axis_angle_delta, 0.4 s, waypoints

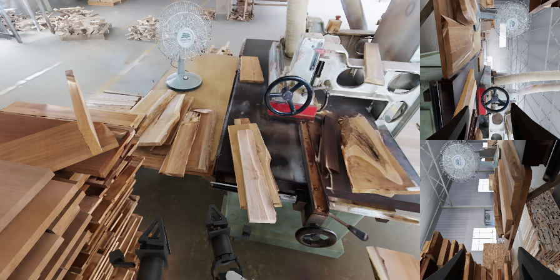R 507 -70 75, 100 -7 1, 1 1 -100, 52. L 468 98 159, 95 -30 -1, 1 -1 100, 41. Base. Head -16 42. Camera 172 40 725, 71 -21 -67, -28 -96 0

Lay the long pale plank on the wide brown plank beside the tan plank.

right position: -9.3 -12.8 -2.0; rotation: -0.63 0.19 0.76 1.8; gripper: 5.2
left position: 0.0 0.0 0.0
base: 0.0 0.0 0.0
head: 0.0 0.1
